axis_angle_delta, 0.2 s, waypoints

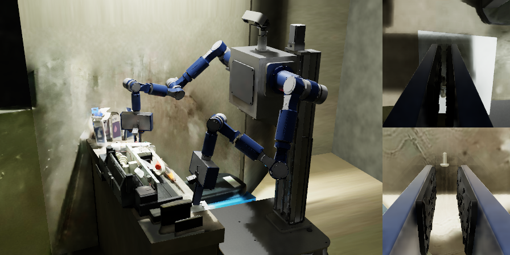R 517 -282 19, 0 -1 -100, 89 -46 0, 14. L 446 364 35, 21 -1 -98, 0 -100 1, 3. Camera 940 1678 841, -32 -88 -34, -94 34 0

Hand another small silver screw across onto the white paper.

right position: -0.1 0.2 -0.6; rotation: 0.04 -0.88 0.48 0.8; gripper: 1.3
left position: 0.0 0.0 -0.9; rotation: 0.91 0.33 -0.26 0.1; gripper: 0.0
